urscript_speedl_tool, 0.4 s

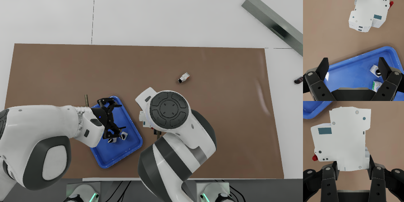R 37 566 18, -1 100 0, 7 0 100, 46. L -109 539 17, 49 87 9, 21 -1 -98, 87. Camera 751, 2 99 15, 100 -2 0

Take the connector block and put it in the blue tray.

speedl(in_tool([0.035, 0.021, -0.002, -0.01, 0.00, -0.24]), a=5) # right
rq_move(238) # right
speedl(in_tool([0.017, 0.008, 0.028, 0.00, 0.01, 0.02]), a=5) # left
rq_move(1) # left
